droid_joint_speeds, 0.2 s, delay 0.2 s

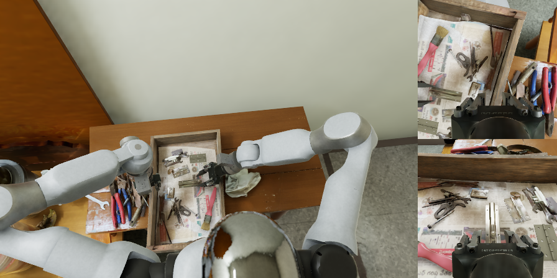R joints -149 -68 73 101 74 -2 -13, 364 77 34, -4 66 -75, 100 6 -1, 44. L joints 108 30 -58 -127 -5 -19 65, 294 247 150, -8 -2 -100, -26 97 0, 32. Camera -1 56 1182, 44 -3 -90, -6 -100 0

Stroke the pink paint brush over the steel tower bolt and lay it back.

[0.40, 0.38, -0.09, 0.24, -0.03, -0.02, -0.29, 0.56, 0.00, 0.00, 0.00, 0.00, 0.00, 0.00, 0.00, 0.67]
